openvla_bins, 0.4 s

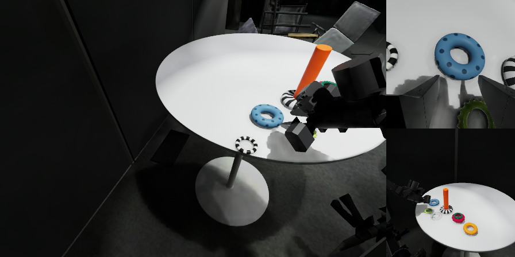R 265 -26 507, -37 2 93, 69 -66 29, 47. Camera 407, -1 -69 -72

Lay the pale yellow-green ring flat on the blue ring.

183 144 113 103 126 165 142
